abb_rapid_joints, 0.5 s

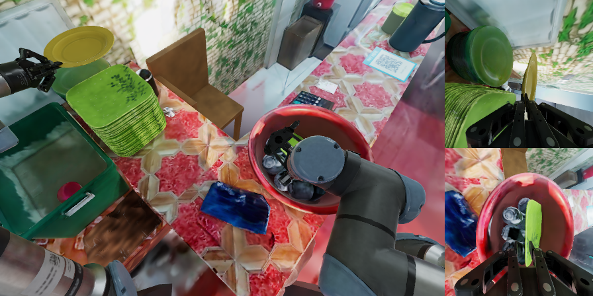R joints -33 -74 -128 -70 64 20, 392 -238 195, 35 -27 -90, 53 -74 42, 30. L joints -53 -112 -105 -3 36 -59, 737 510 313, 85 -37 -38, 37 -9 92, 5. Camera 145 0 765, 49 -3 -87, -5 -100 0
T_ROB_R: MoveAbsJ [-32.6,-74.1,-128.4,-70.1,64.3,20.3], vmax, fine, tool0;
T_ROB_R: g_MoveTo 30.1;
T_ROB_L: MoveAbsJ [-52.7,-112.4,-104.7,-3.5,36.3,-59.3], vmax, fine, tool0;
T_ROB_L: g_MoveTo 4.6;

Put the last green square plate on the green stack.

T_ROB_R: MoveAbsJ [-32.6,-74.1,-128.4,-70.2,64.3,20.3], vmax, fine, tool0;
T_ROB_R: g_MoveTo 29.7;
T_ROB_L: MoveAbsJ [-49.3,-123.4,-98.1,1.2,36.2,-59.6], vmax, fine, tool0;
T_ROB_L: g_MoveTo 0.4;
